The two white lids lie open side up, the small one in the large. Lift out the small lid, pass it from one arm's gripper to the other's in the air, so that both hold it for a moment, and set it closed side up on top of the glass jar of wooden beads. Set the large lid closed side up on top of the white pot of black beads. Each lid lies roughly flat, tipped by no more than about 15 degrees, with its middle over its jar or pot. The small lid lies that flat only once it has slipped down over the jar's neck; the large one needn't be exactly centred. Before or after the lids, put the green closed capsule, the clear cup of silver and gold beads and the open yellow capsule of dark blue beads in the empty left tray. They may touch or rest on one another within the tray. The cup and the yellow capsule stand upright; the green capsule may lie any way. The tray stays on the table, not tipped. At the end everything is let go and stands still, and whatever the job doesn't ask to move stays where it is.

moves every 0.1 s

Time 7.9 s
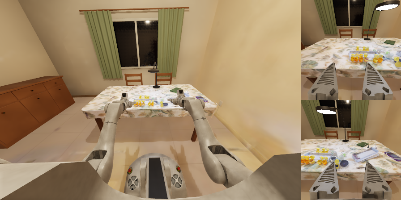C530 R561608442498542591600499503119e554590285 L447613439497544590600500503119e440591282 E500530

B505499499 E502500
B510498500
B515497500
B519496500
B520495500
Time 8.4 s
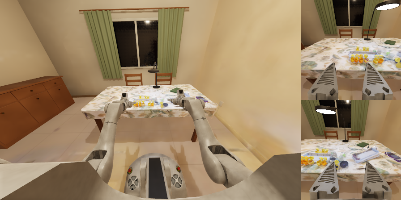C530 R558606441498542591600499502119e551588284 L444611438497544590600500503119e437589281 E500530

B521494500
B521494500
B521494500
B521494500
B521494500
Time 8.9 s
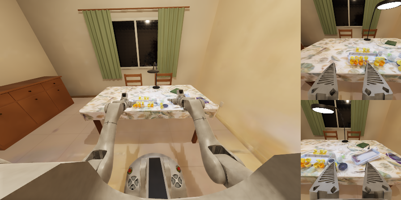C530 R559609442498542591600499503119e553592284 L445615438497544590600500503119e439592281 E500530

B521494500
B521494500
B521494500
B522494500
B522494500
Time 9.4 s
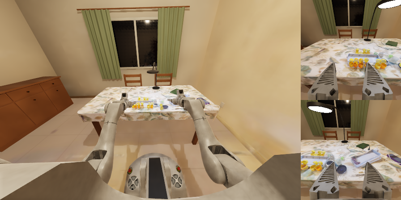C530 R555611441498542591600499503119e549594284 L442617438497544590600500503119e435594281 E500530

B522494500
B521494500
B521494500
B521494500
B521494500
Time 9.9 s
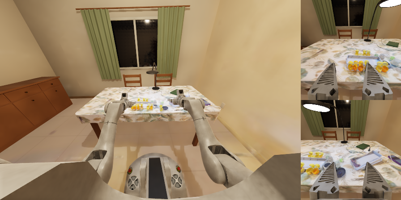C530 R558609442498542591600499503119e552591285 L445614439497544590600500503119e438592282 E500530

B521494500
B521494500
B521494500
B521493500
B521493500
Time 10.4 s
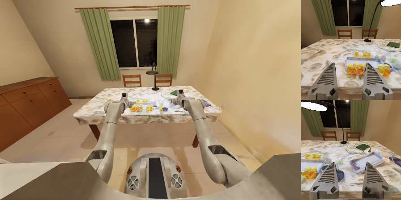C530 R558609443498542591600499503119e551592285 L444615439497544590600500503119e437592283 E500530

B521494500
B522494500
B522494500
B522494500
B521494500
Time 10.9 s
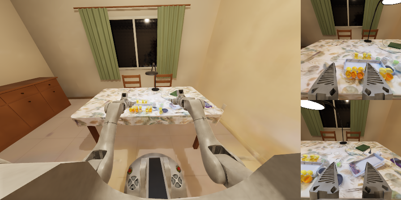C529 R559609443498542591600499503119e553592286 L445615440497544590600500503119e439592283 E500530

B521494500
B521494500
B521494500
B521494500
B521494500
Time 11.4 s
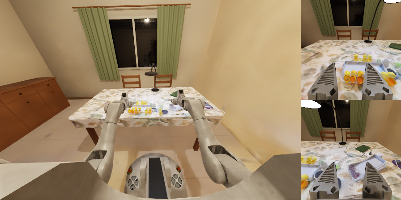C530 R556611442498542591600499503119e550593284 L442616438497544590600500503119e435593282 E500530

B521494500
B521494500
B521494500
B522494500
B522494500
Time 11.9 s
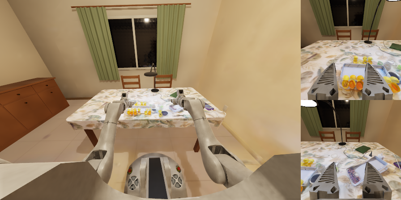C529 R558606445498542591600499502119e552588288 L445611442497544590600500503119e437589285 E500530

B522494500
B521494500
B521494500
B521494500
B521494500
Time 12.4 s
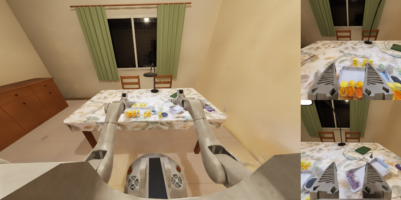C530 R562608445498542591600499502119e555591287 L449614442497544590600500503119e441591285 E500530

B521494500
B521494500
B521494500
B521494500
B521494500
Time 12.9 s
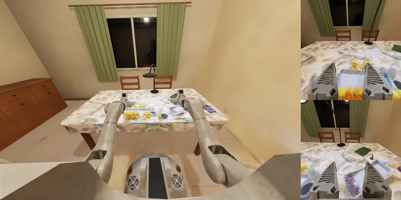C529 R558609444498542591600499502119e551591286 L445614441497544590600500503119e437592284 E500530

B521494500
B521494500
B521494500
B521494500
B522494500
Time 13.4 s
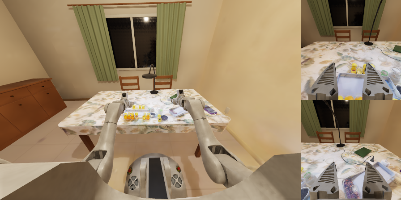C529 R559608444498542591600499503119e553590286 L446613440497544590600500504119e439590283 E500530

B522494500
B522493500
B521493500
B521493500
B521494500
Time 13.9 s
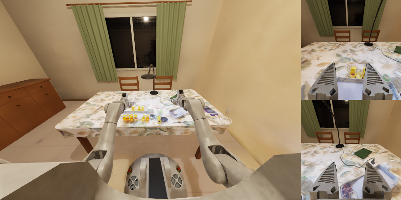C530 R558609444497542591600499503119e553592287 L444615440496544590600500504119e438592283 E500530

B521494500
B521494500
B521494500
B521494500
B521494500
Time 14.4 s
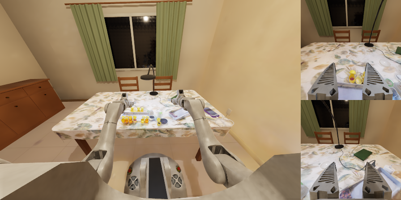C530 R558609445498542591600499503119e552592287 L444615441497544590600500504119e438592284 E500530

B521494500
B522494500
B522494500
B522494500
B521494500
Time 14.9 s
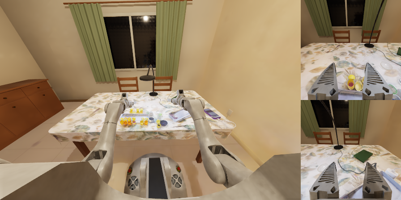C530 R560605442498542591600499502119e553587284 L446610439497544590600500503119e439587282 E500530

B521494500
B521494500
B521494500
B521494500
B521494500
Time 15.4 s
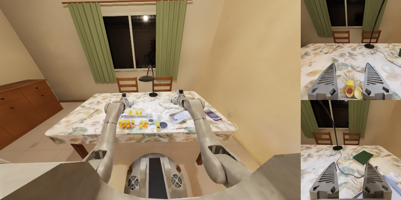C530 R559608443498542591600499503119e552591286 L445614440497544590600500503119e438591283 E500530

B521494500
B521494500
B522494500
B517495500
B512496500
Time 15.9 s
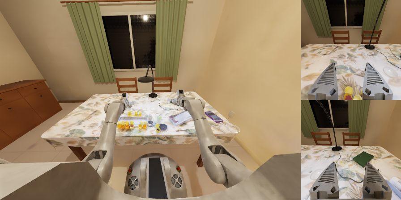C529 R558605445496542591600499504119e554588288 L445611440495544589600500505119e440588283 E500530

B507497500
hold
hold
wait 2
R494502494498496499500 L497498494500502500500
R488504488496493498500 L495496488500505500500
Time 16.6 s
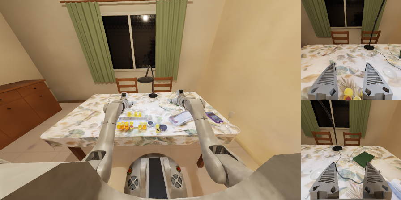C530 R556608442495543590600498506119e553590286 L443612438499544590600500501119e435590281 E500530

R480507481494488497490 L490495479500507500500
R476510476493485496490 L486494474500509500500
R478511474492485495489 L484494470500510500500
R478511474492485495494 L483494468499511501500
R477508475492485495490 L484494467499511501500
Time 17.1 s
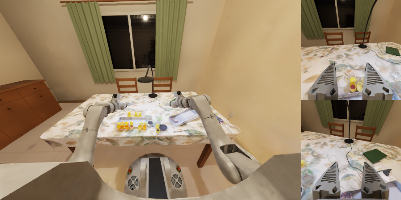C530 R543613429476556580594494533101e565591286 L438607424515543589599499484119e420590270 E500530

R478507476492484495493 L483493467500511501500
R478506476492484495490 L484494467500512501500
R480505477493485495493 L484492468500512501500
R479505477493485495490 L484492468500512501500
R479506477493485495493 L486492468500512501500
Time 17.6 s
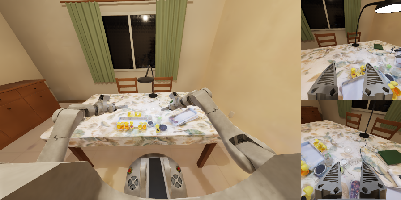C530 R529618415461568562580493559084e578586291 L431602408534543584593499463119e404584256 E500530

R480506477492485495490 L486492468500511501500
R481506477492485495493 L485493468500511501500
R483505480493486495490 L486493468500512500500
R485506483494487496493 L487494471500511500500
R490502491497491498500 L491497481500507501500
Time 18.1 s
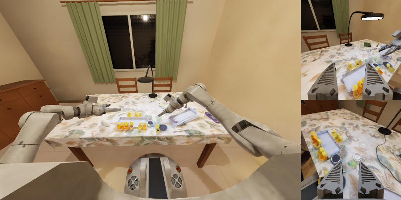C530 R519623403453578541562496578068e586578298 L425597393549542576584499446119e394576246 E500530

R492502494497493498493 L494498486500505501500
R490507491496492498493e508486511 L495497487500505500500
R492505494497493498500e508487510 L495497489500504500500
R498502499499495498500 L496498491500503500500
R495502498499496499500 L497498492500503500500
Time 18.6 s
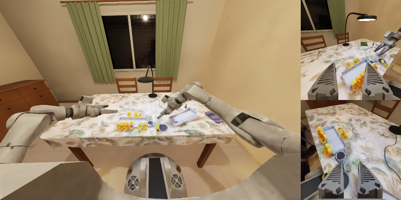C530 R516627399452582531553498585061e589573302 L423596387554542573581499441119e392573244 E500530

R497501499 L499499496
R497501498499498500500 L499499497
R496503497499497500500 L499498496501502500500e493491495
R496504497499497499500 L499498495e492488494
R497504498498497499500 L495500495500501501500
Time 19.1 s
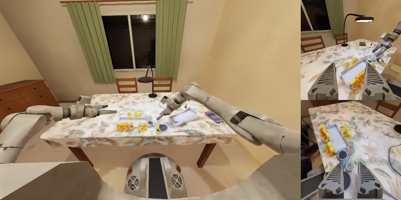C530 R514629397452583527549500587061e589571304 L422595385556542572579499439119e390570242 E500530

R497503499499497499500 L496500495
L499499497
Re503496502
Re503496502
R502498502
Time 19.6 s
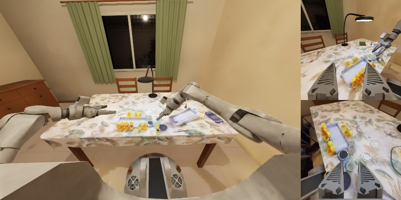C530 R514629397452584526547500588061e589570305 L421595385556542571579500439119e389569241 E500530

hold
hold
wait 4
R499512500
R499524500
R500527498
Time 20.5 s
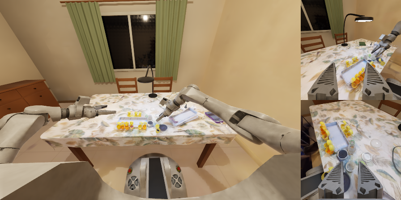C530 R513634397452584526547500588061e589571304 L422595384556542571579500438119e389569241 E500530

R501522498
R501513499499500500495
R501507499499500500495
R501503500500500500492
R501501500500500500492
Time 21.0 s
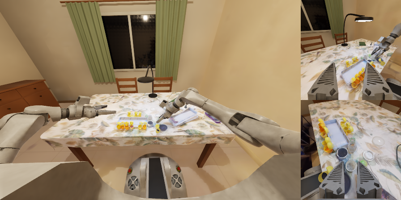C530 R513638397451584525547500588052e588573303 L422595384556542571579500438119e389569241 E500530

R502502500500500500492
R501501500500500500492
R501501500500500500492
R501500500500500500492
R501500500500500500492
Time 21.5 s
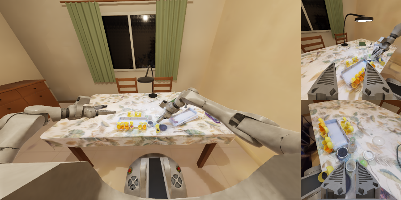C530 R513638397451584525547500588042e588573302 L422595384556542571579500438119e389569241 E500530

R501500500500500500495
R501500500500500500495
R501488500500500500506
R500476500
R499471502
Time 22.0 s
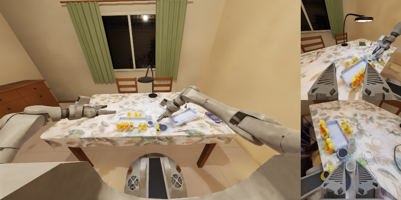C530 R514634397452584525547500588042e589572303 L422595384556542571579500438119e389569241 E500530

R498472501
R498482500
R498492500
R498497499
R498497499
R498497499
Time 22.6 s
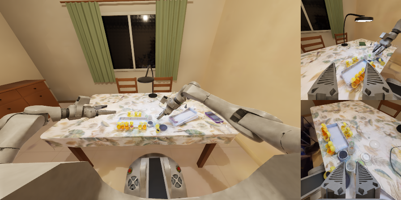C530 R514628397452584526547500588042e590569305 L422595384556542571579500438119e389569241 E500530

R497497499
R498498499
hold
hold
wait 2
R497488501
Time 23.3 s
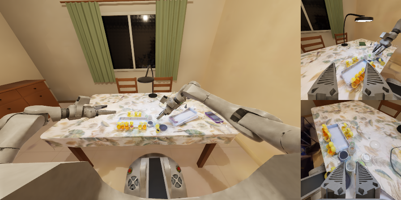C530 R513627397451584525547501588042e589569306 L422595384556542571579500438119e389569241 E500530

R495476501
R481477503
R469485504
R467491504
R468496504
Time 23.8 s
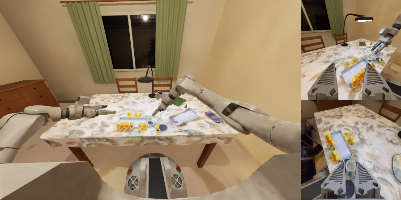C530 R501619397451583525547501588042e581566311 L422595384556542571579500438119e389569241 E500530

R467500506
R465501505
R465501505
R464501505
R465501505e472491509
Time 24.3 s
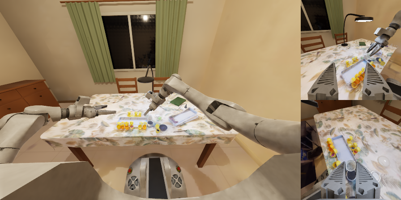C530 R484619399451583525547501588042e567565315 L422595384556542571579500438119e389569241 E500530

R465501505e472490508
R465499506
R463500505
R463500505
R462500506
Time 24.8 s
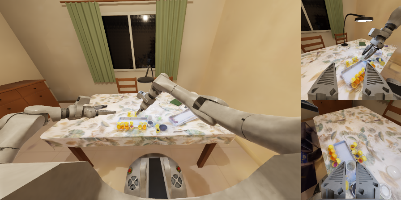C530 R466619400451584525547502588042e552560317 L422595384556542571579500438119e389569241 E500530

R463500506
R464505506
R465510506
R467511504
R479518503
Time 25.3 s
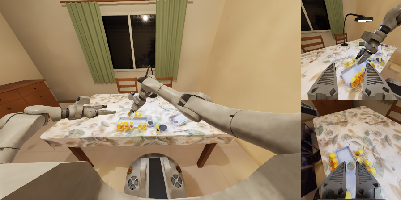C530 R449623401451583525547502588042e536555315 L422595384556542571579500438119e389569241 E500530

R490523503
R497524503e494500497
R498522501e495499498
R498515503
R498509502
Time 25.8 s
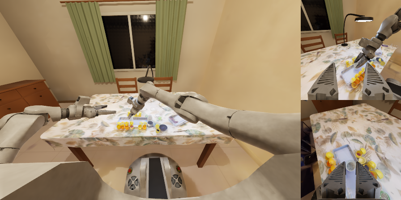C530 R447632402451584525547501588042e533555313 L422595384556542571579500438119e389569241 E500530

R499508501
R500509501
R501510501
R501511500
R502511500
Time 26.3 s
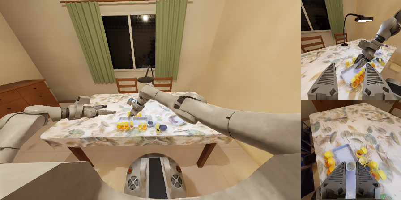C530 R446635402451583525547501588042e532556312 L422595384556542571579500438119e389569241 E500530

R502511500
R502509501
R502507501
R502504501
R502504501
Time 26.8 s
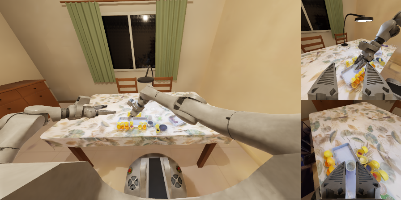C530 R446636402450583525547502588042e531556312 L422595384556542571579500438119e389569241 E500530

R502504502
R502504502
R501502501
hold
hold
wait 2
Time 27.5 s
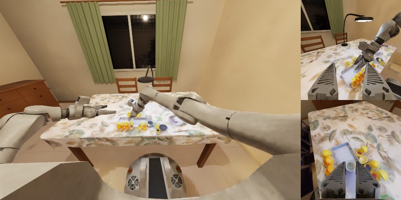C530 R447637402451584525547501588042e531556312 L422595384556542571579500438119e389569241 E500530

R500500500500500499514
R500500500500501499512
R500498501500501500507
hold
hold
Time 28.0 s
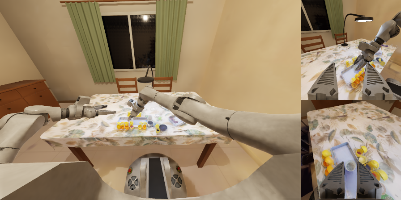C530 R447637402452584526547500588052e531556312 L422595384556542571579500438119e389569241 E500530

hold
R501486499
R503472499
R520467502
R537468504
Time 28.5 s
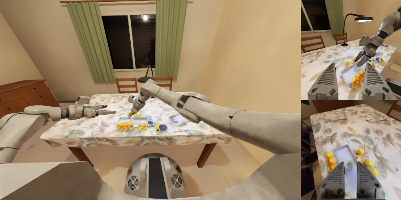C530 R452627402452584526547500588052e537556314 L422595384556542571579500438119e389569241 E500530

R545483506500502500500
R543497504
R539503501499502500500
R526503501
R525503501
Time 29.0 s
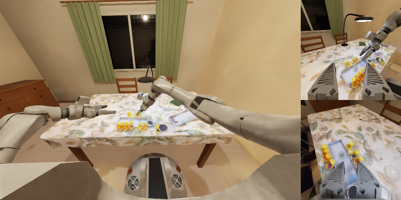C530 R469624405453584527550500587052e553560317 L422595384556542571579500438119e389569241 E500530

R530501500
R538501502500502500500
R525502501
R525504500e524498501
R531502501e530496501
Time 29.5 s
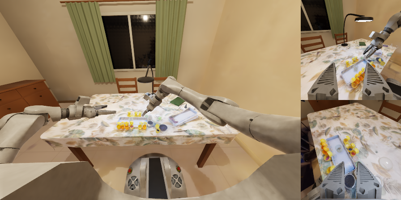C530 R483625405453584527551501586052e564562317 L422595384556542571579500438119e389569241 E500530

R541498509501502499500
R525498504
R523499502
R529499501
R537500503500501500500
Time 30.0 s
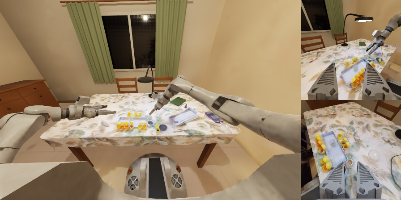C530 R500624409454584528552500585052e576561316 L422595384556542571579500438119e389569241 E500530

R524502501
R521506501
R521508501500501501500
R524510501
R519508500e517498495
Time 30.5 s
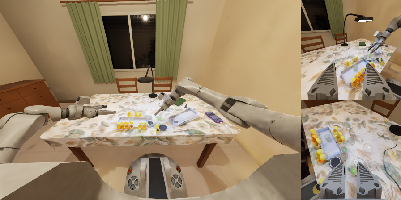C530 R511627409454584529554500584052e584561314 L422595384556542571579500438119e389569241 E500530

R514505500e515496496
R510501504
R507503503
R505505501
R505506499
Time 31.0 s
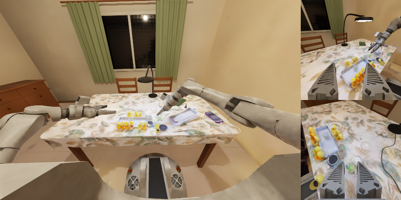C530 R516628411454584530554500584052e587561313 L422595384556542571579500438119e389569241 E500530

R505507498
R505508498
R505508499500501500500
R505508499
R503505500
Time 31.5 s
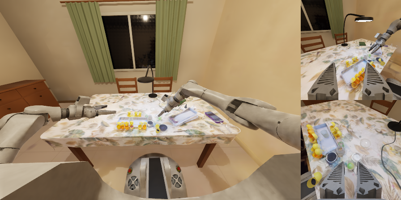C530 R518632410455584530555500584052e588562311 L422595384556542571579500438119e389569241 E500530

hold
hold
hold
hold
R500511501
R499520501
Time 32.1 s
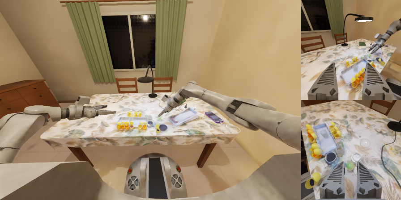C530 R518634411454584530555500583052e588563311 L422595384556542571579500438119e389569241 E500530

R499527500
R499530499
R500524499
R500517499
R500509500500500500495
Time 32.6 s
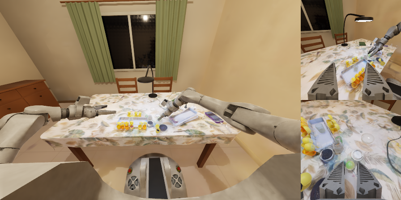C530 R518644411454584530555500583051e586566309 L422595384556542571579500438119e389569241 E500530

R500505499500500500495
R500502499500499499492
R500501500500499499492
R499500501500500500492
R499499501500500500492
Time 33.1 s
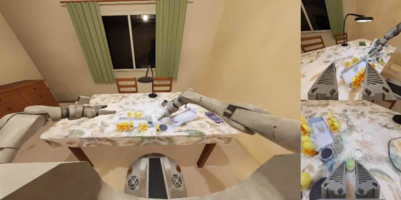C530 R518645411454584529555501584037e586566309 L422595384556542571579500438119e389569241 E500530

R500499501500500500492
R500499501500500500492
R500499500500500500492
R500500500500500500495
R500500500500500500506
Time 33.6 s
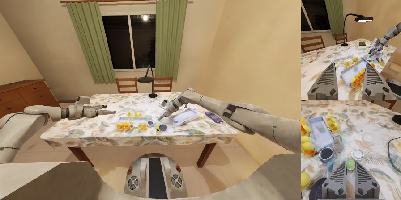C530 R518645411454584530555501584035e586566310 L422595384556542571579500438119e389569241 E500530

R500488500
R500476500
R500472500
R499474499
R499485499
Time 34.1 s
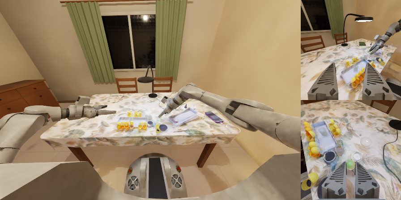C530 R518635411455584530555500584035e587563311 L422595384556542571579500438119e389569241 E500530

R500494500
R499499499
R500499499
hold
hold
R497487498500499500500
